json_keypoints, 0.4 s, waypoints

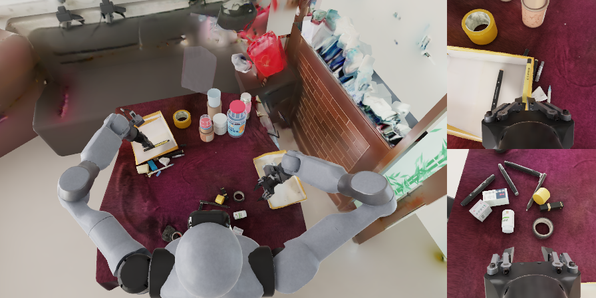R 390 -205 98, -8 44 -90, 98 20 1, 54. L 667 315 132, 23 -31 -92, -81 -58 -1, 9. Camera -128 -25 1313, 54 -2 -84, -3 -100 0
{"right": {"points": [399.5, -257.6, 205.3, 353.1, -212.5, 97.6, 425.9, -197.8, 98.1]}, "left": {"points": [638.6, 353.0, 242.2, 654.7, 306.9, 131.6, 678.3, 323.8, 131.8]}}

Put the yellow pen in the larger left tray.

{"right": {"points": [342.5, -220.3, 183.3, 293.8, -168.9, 79.5, 366.8, -154.5, 79.1]}, "left": {"points": [657.1, 388.5, 162.3, 679.9, 349.6, 50.7, 694.7, 363.0, 50.8]}}
